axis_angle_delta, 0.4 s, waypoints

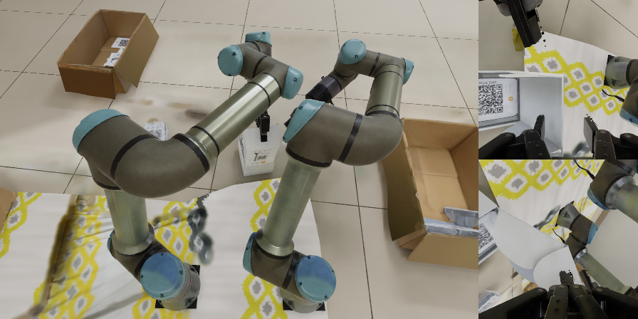R 497 -169 271, -61 73 -31, -63 -21 75, 0. L 440 -73 274, -48 -9 -87, -86 -16 49, 49. Camera -126 -11 1005, 54 2 -84, 2 -100 -1

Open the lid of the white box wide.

right position: 0.1 -0.1 -0.2; rotation: -0.71 0.70 -0.01 0.8; gripper: 0.0
left position: -0.2 0.0 -0.4; rotation: -0.03 1.00 0.01 0.6; gripper: 4.4
